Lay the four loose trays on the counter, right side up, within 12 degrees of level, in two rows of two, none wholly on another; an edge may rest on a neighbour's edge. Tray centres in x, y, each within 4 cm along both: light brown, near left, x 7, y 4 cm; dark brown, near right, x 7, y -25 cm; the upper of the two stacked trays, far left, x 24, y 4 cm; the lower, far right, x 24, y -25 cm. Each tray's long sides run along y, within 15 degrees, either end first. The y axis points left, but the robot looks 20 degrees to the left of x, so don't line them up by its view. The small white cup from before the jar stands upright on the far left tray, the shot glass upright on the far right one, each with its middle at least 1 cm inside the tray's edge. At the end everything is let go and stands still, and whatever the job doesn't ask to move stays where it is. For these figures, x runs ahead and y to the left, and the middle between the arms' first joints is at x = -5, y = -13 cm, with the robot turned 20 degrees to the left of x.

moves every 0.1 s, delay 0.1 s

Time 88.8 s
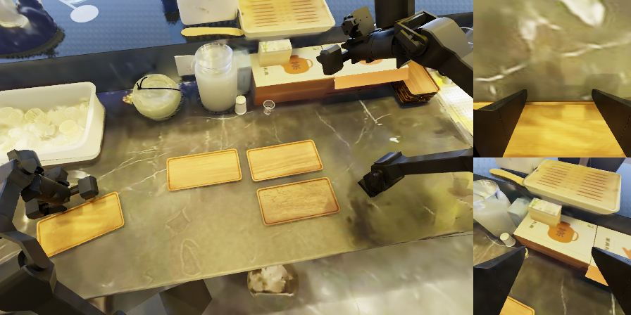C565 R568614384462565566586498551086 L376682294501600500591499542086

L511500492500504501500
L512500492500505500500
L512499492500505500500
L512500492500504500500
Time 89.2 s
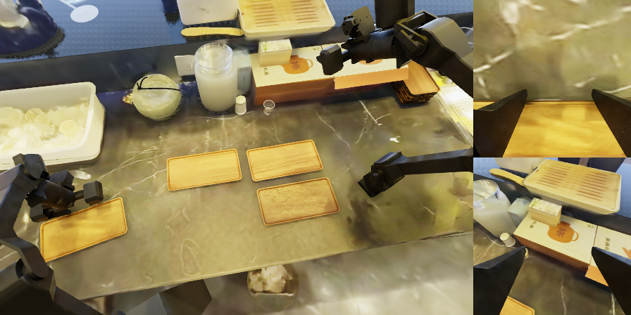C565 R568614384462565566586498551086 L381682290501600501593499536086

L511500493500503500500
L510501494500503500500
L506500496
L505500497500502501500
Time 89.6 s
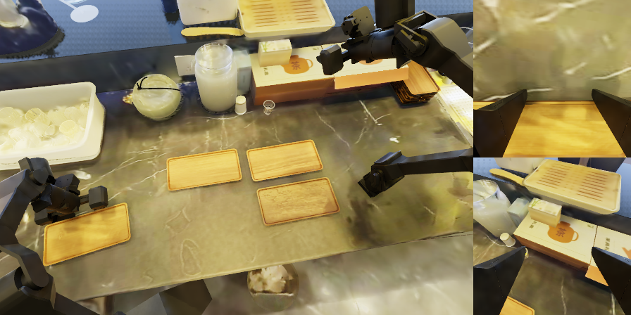C565 R568614384462565566586498551086 L385682287501600500595499532086

L506500496500503500500
L507500495
L505500497500502500500
L501494500
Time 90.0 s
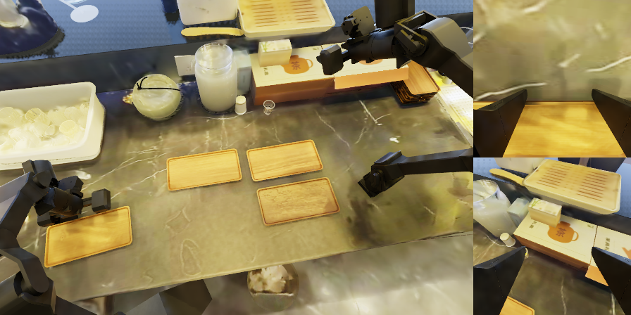C565 R568614384462565566586498551086 L387682286501600500596499529086

L499488502
L499484503
L500484504
L499487503
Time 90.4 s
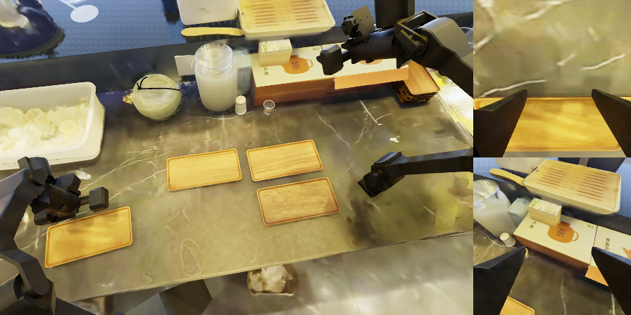C565 R568614384462565566586498551086 L387678287501600500596499528086

L499492502
L499497501
hold
hold
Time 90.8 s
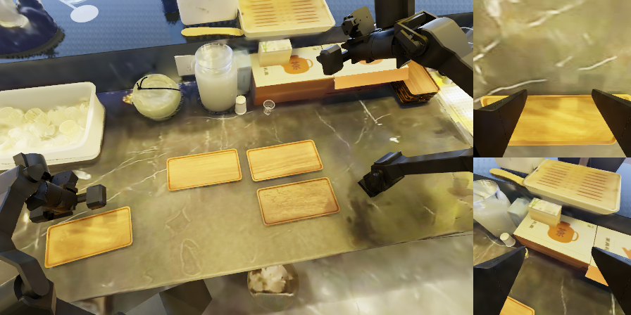C565 R568614384462565566586498551086 L387675287501600501596499528086

hold
L499500499
L498500499500502500500
L497500498500505500500
L495499498500508500500
L492500495499510501500
L491500495500512501500
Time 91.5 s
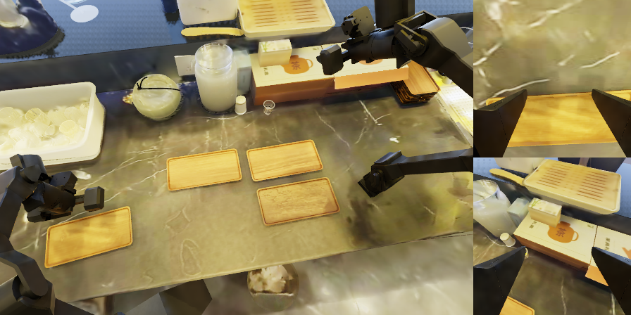C565 R568614384462565566586498551086 L386675286501600501598499521086

L490501494500514500500
L489501493500515500500
L487501492499517501500
L487501491499519501500
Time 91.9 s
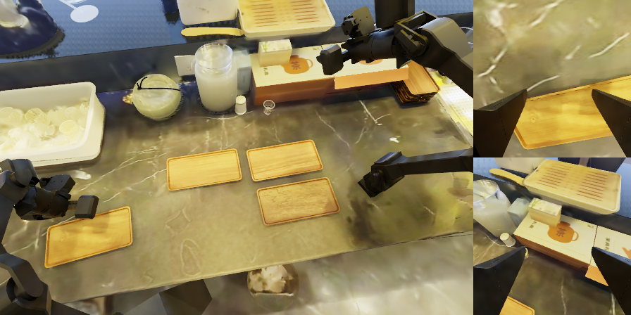C565 R568614384462565566586498551086 L382675284501600501600499504086

L486500490499520501500
L486500490499520500500
L485500490500521500500
L485500489500522501500
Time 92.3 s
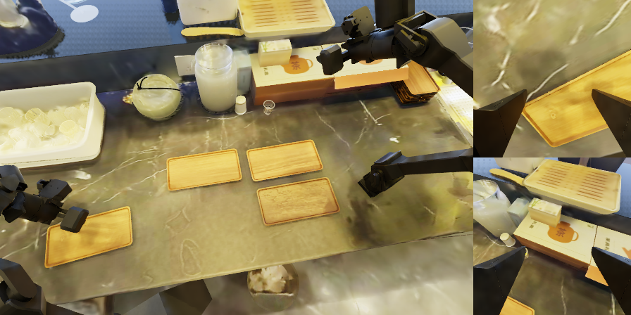C565 R568614384462565566586498551086 L377675281501600501597499478086

L485501488499522501500
L485501488499522501500
L485500487499523500500
L486500487499523500500
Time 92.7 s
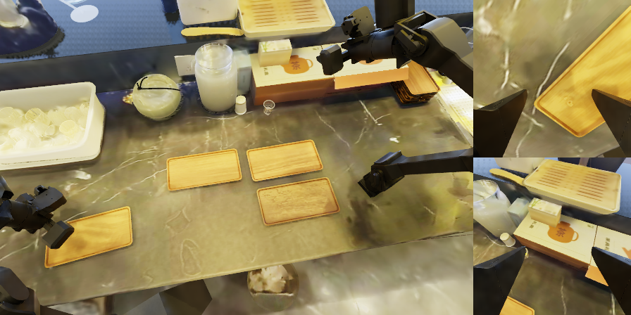C565 R568614384462565566586498551086 L371675275501600501584499446086

L486500487499522501500
L487501487499520501500
L488501488499520500500
L488500488500519500500
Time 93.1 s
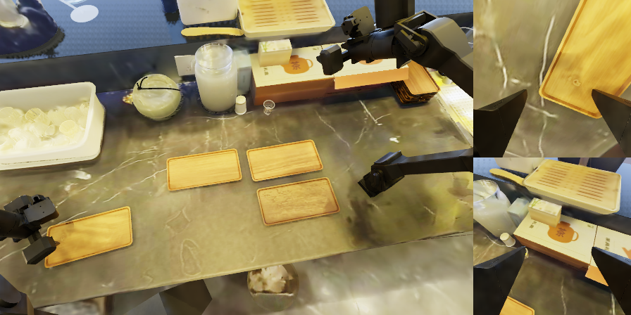C565 R568614384462565566586498551086 L366676270501600500564499424086

L489500489500518501500
L491500490499517501500
L492501490499515500500
L493500491500513500500
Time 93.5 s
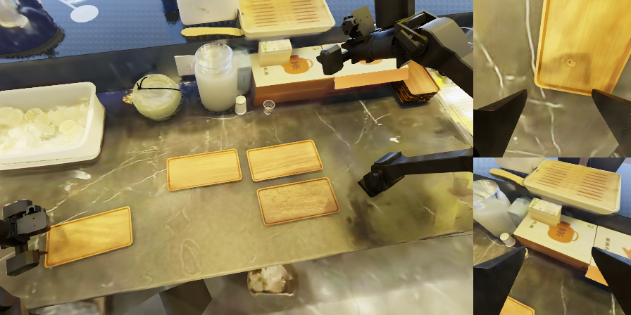C565 R568614384462565566586498551086 L362676266501600500544500410086

L494500492500511500500
L495501494499508500500
L496501496500506500500
L498500497500504500500
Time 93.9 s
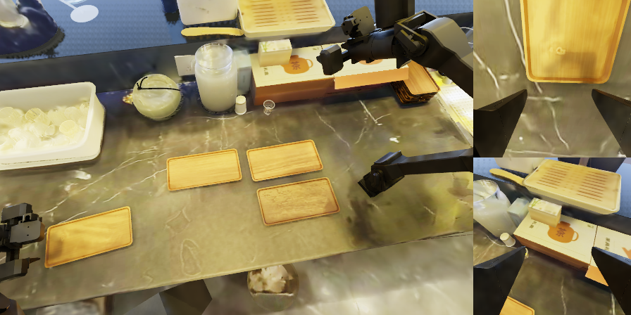C565 R568614384462565566586498551086 L359676263501600500531499405086

hold
hold
hold
hold
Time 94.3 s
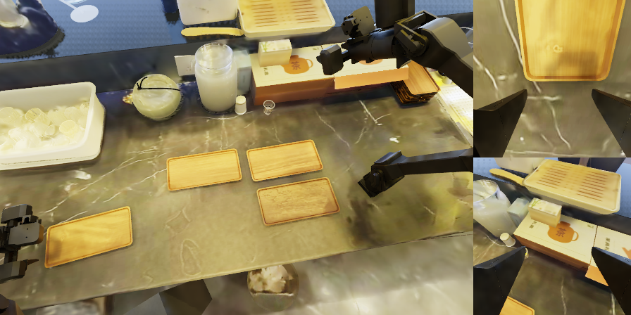C565 R568614384462565566586498551086 L359676262501600500528499404086

hold
L499506500500500500470
L499512501500500500471
L499516500500501500486
L498515500500501500507
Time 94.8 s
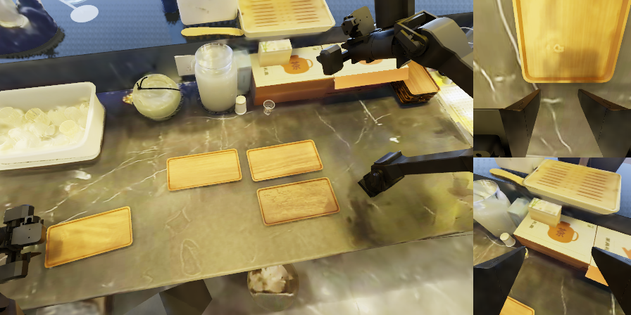C565 R568614384462565566586498551086 L359679262501600500528500404054

L499510501
L505503502
L512501503
L515501504500501500500
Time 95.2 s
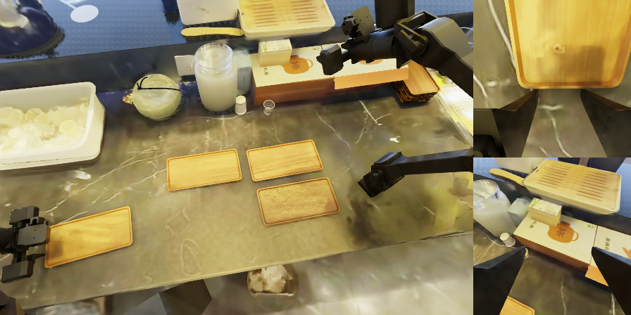C565 R568614384462565566586498551086 L360682262501600500528499404055

L514500505
L514500504500502500500
L514501504
L515501504
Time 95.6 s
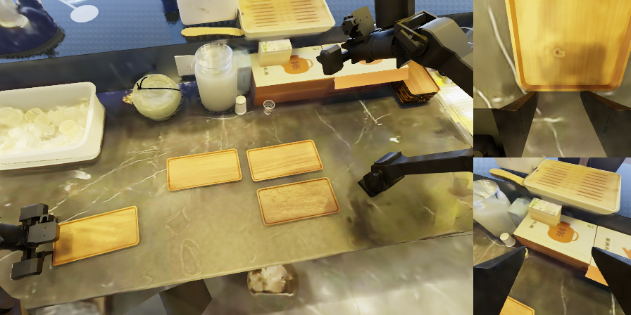C565 R568614384462565566586498551086 L365682264501600500526499403055

L513501504500501500500
L513500504
L514500504
L515500504500502500500
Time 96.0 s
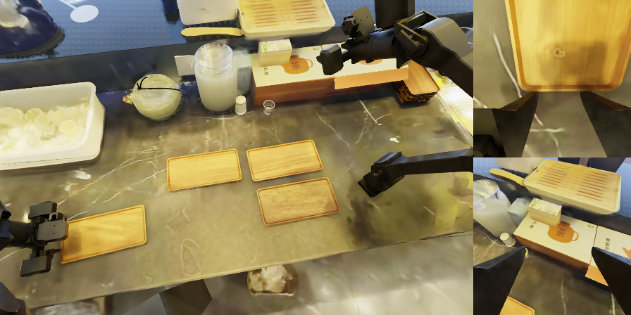C565 R568614384462565566586498551086 L371682266501600500525499403055

L515501504
L514501503
L515501503500501499500
L515500503
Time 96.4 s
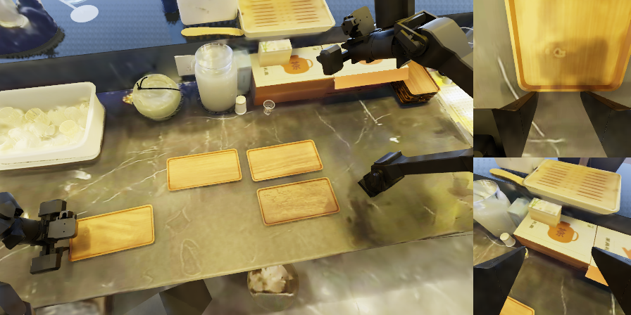C565 R568614384462565566586498551086 L377682267501600500523499403055

L513500503500501500500
L513500503
L514500503500501500500
L515500503
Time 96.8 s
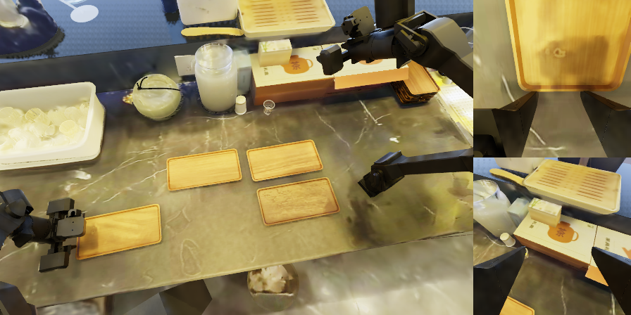C565 R568614384462565566586498551086 L382682268501600500522500403055

L515500502
L515501503500501500500
L514501503
L514500503500501500500
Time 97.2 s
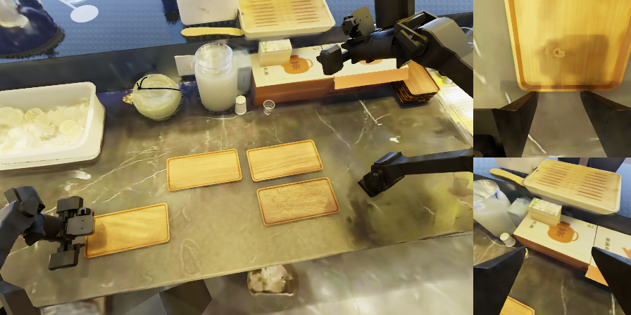C565 R568614384462565566586498551086 L387682269501600500521499402055

L514500502
L514500502
L515500502500501500500
L515500502
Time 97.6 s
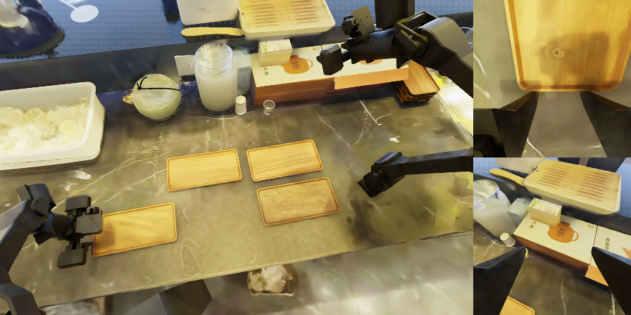C565 R568614384462565566586498551086 L393682270501600500521499402055

L515501502
L515500502500501499500
L515500502
L515500502
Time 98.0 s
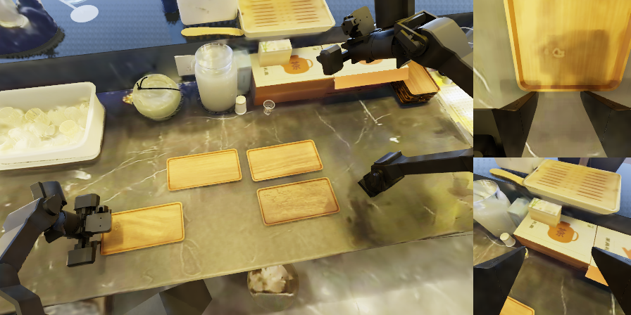C565 R568614384462565566586498551086 L399682271501600499520499402055

L514500502
L514501502
L514500502
L515500502
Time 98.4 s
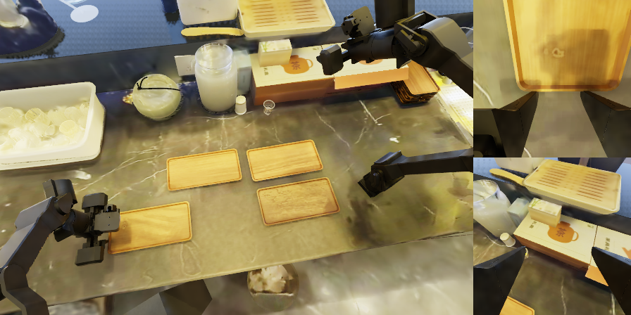C565 R568614384462565566586498551086 L405682272501600499519499402055

L515500502
L516500502
L515501502
L514500502500501500500
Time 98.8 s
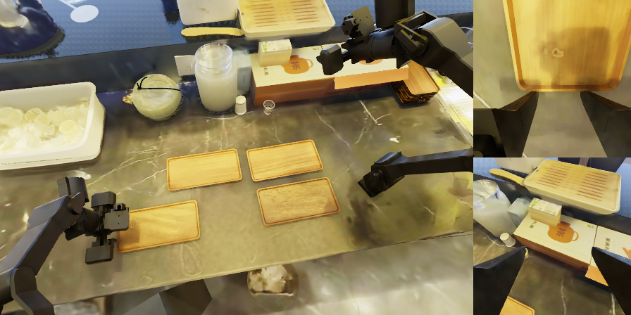C565 R568614384462565566586498551086 L411682272501600499519499402055

L515500502
L510500501
L509500500
L512501500
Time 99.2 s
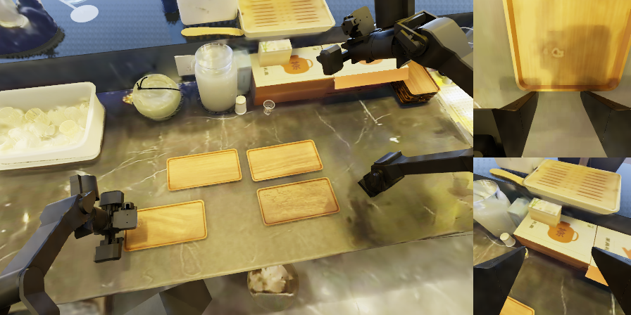C565 R568614384462565566586498551086 L416682273501600499518499402055

L515500501
L515500502
L515500502
L515500501
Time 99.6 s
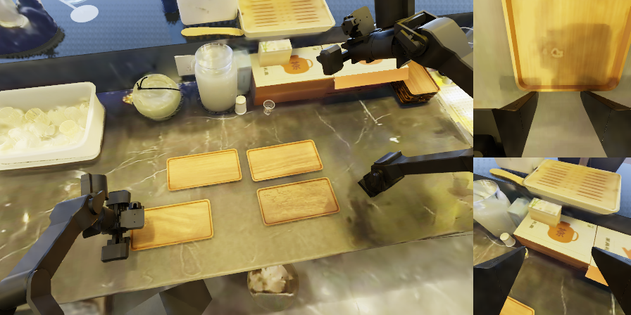C565 R568614384462565566586498551086 L421682274501600499518499402055

L514500501
L512501501
L512500501
L514500501
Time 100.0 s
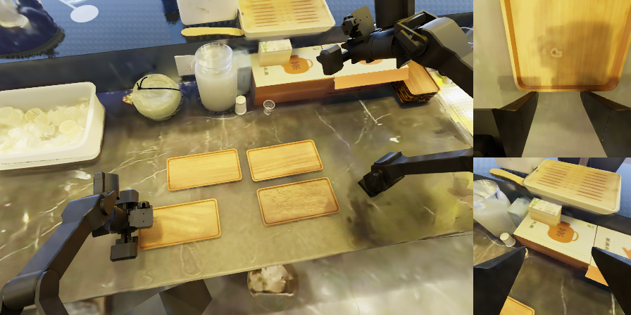C565 R568614384462565566586498551086 L426682274501600499518499402055

L515500501
L514500501
L515500501501500499500
L515500501
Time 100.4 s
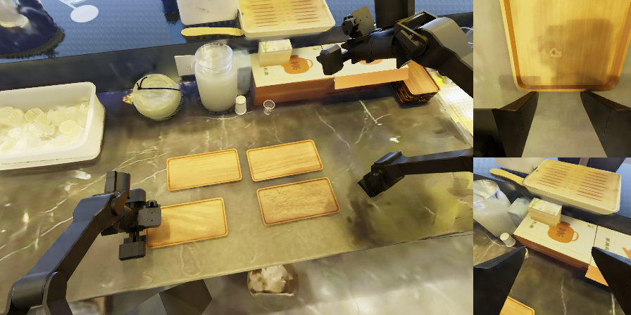C565 R568614384462565566586498551086 L432682274500600499518499402055

L515501501
L513500501
L512500500
L513500501
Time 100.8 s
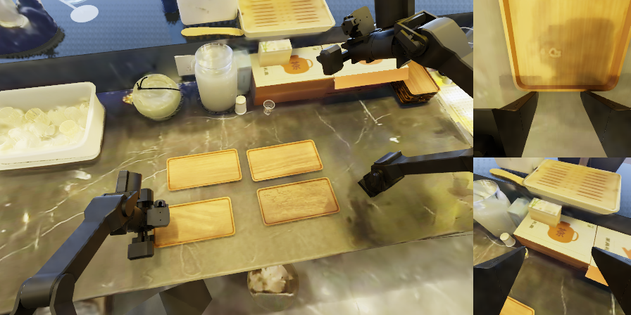C565 R568614384462565566586498551086 L437682275501600500518500402055

L515500501
L515500501500499500500
L514500501
L513500502
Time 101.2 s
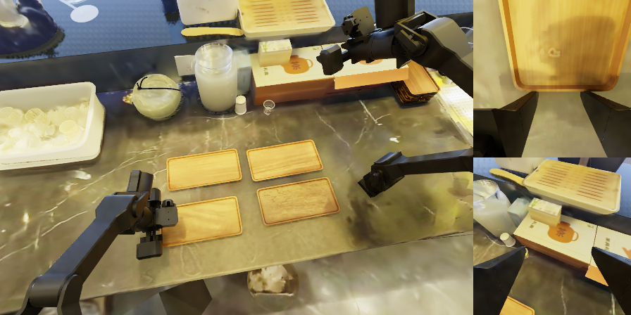C565 R568614384462565566586498551086 L443682275501600500519500402055

L512500502
L511500501
L510500501
L507500501500499499500
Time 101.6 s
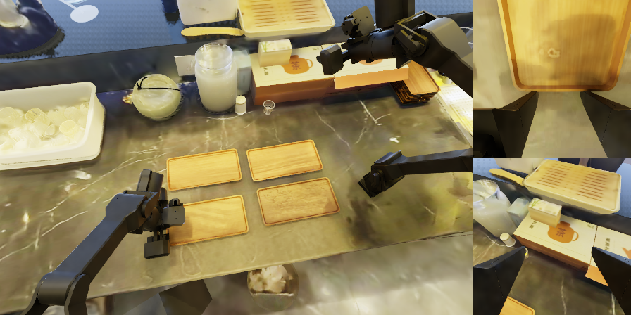C565 R568614384462565566586498551086 L448682276500600500519500402055

L506500501
L502494500
L498488499
L497485500
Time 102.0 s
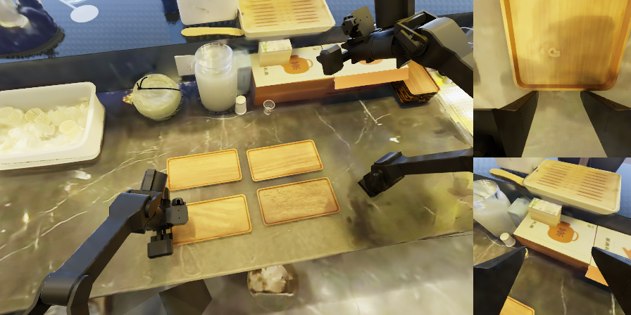C565 R568614384462565566586498551086 L449681276501600500520500402055

L497485500
L497488500
L499493500
L500498500
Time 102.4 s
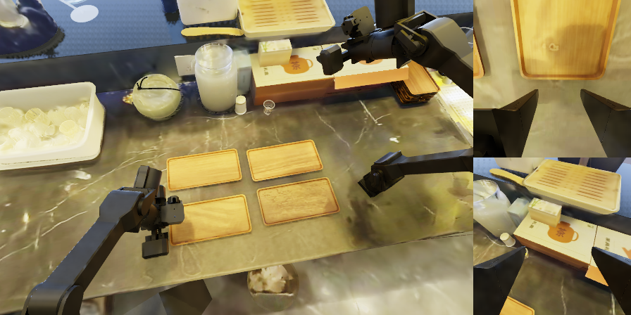C565 R568614384462565566586498551086 L448676276501600500520500402055

hold
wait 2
L495496501500498500500
L482487502500492497500
L467477501501484494500
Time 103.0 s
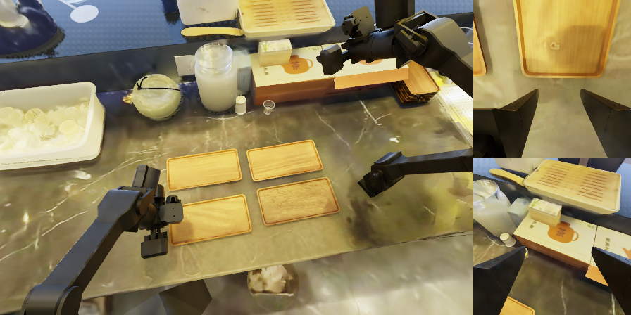C565 R568614384462565566586498551086 L446674276502600500523500403055

L458469498502479493500
L457467495503479493500
L462471492503481494500
L476480493503488496500
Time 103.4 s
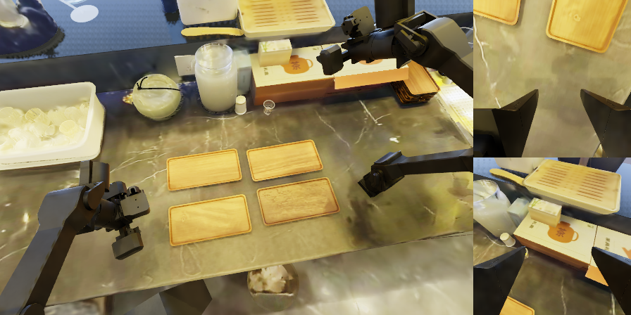C565 R568614384462565566586498551086 L430662275510599504549499413055

L491492497501495498500
hold
hold
hold
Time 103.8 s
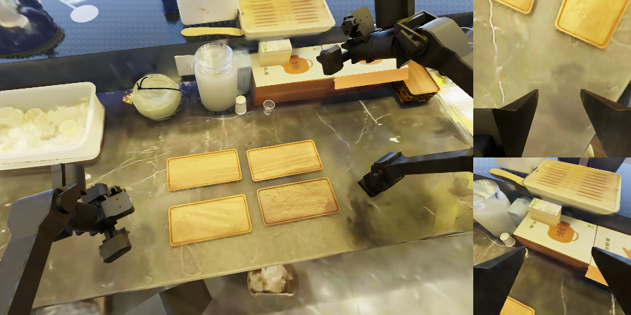C565 R568614384462565566586498551086 L426659274513599507555499417055

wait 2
R495506502499500500500
R480524506495501500500
R462548509491502499500
R449569506488503497500
R444581497488503496500
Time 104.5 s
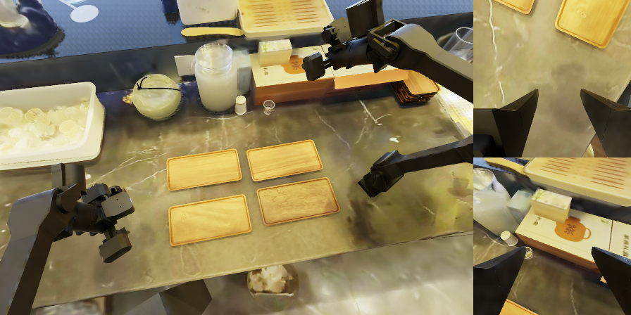C565 R558627386464571561587501550086 L426659274513599507555499417055

R447585487490503495500
R456580479492503495500
R468566478494503495500
R482542484497502496500
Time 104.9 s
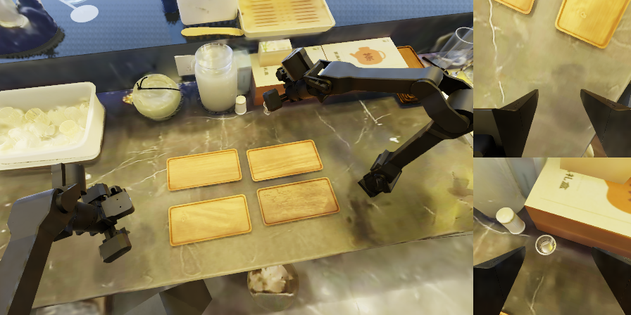C565 R538659380472580552588501547086 L426659274513599507555499417055

R494516493
R499503499
hold
hold
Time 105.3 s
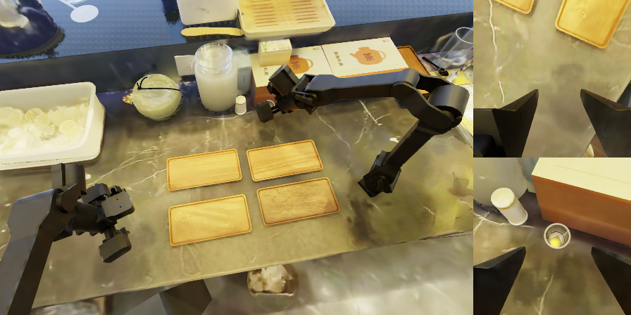C565 R536666377474582552589499545086 L426659274513599507555499417055

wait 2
R499505503500500500495
R497510507500500501495
R496512509500500501490
R496512508500500500490
R497509507500500500495
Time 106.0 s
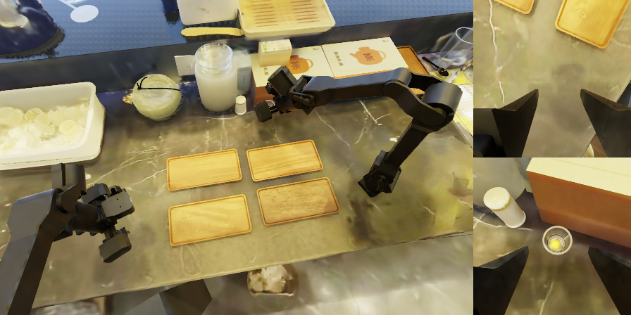C565 R535670379474582552589500545071 L426659274513599507555499417055

R496509507
R496510507500500500495
R496511507500500500493
R496509507
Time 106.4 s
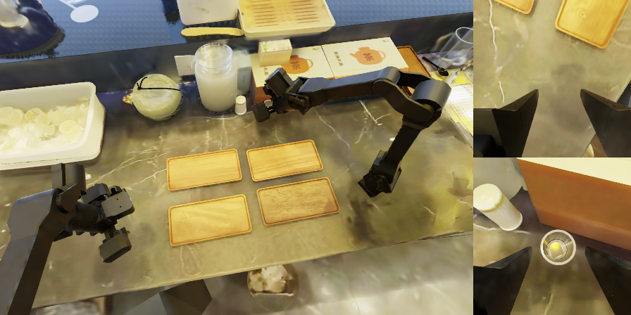C565 R533673382474582552589500545069 L426659274513599507555499417055

R497508506500500500505
R497506505
R498504503500500500495
R499501501500500500495
